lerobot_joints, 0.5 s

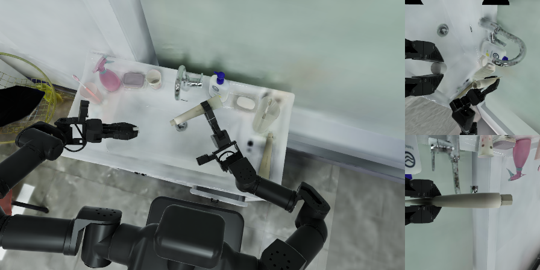R joints -46 -41 85 -111 36 34 -27, 517 50 214, 75 60 27, -21 -17 96, 12. L joints -23 109 -51 -112 96 9 -52, 364 304 177, 29 -84 -45, -67 -52 53, 26. Camera 149 -21 1158, 25 6 -97, 21 -98 0
{"right_j1.pos": -45.8, "right_j2.pos": -40.6, "right_j3.pos": 85.4, "right_j4.pos": -110.8, "right_j5.pos": 36.3, "right_j6.pos": 34.0, "right_j7.pos": -27.2, "right_grip.pos": 11, "left_j1.pos": -23.4, "left_j2.pos": 108.8, "left_j3.pos": -51.0, "left_j4.pos": -111.6, "left_j5.pos": 95.6, "left_j6.pos": 8.7, "left_j7.pos": -52.2, "left_grip.pos": 24}

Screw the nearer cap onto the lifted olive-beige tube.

{"right_j1.pos": -45.8, "right_j2.pos": -40.6, "right_j3.pos": 85.4, "right_j4.pos": -110.8, "right_j5.pos": 36.3, "right_j6.pos": 34.0, "right_j7.pos": -27.2, "right_grip.pos": 0, "left_j1.pos": -23.7, "left_j2.pos": 101.3, "left_j3.pos": -56.5, "left_j4.pos": -124.0, "left_j5.pos": 124.7, "left_j6.pos": 5.4, "left_j7.pos": -41.3, "left_grip.pos": 0}
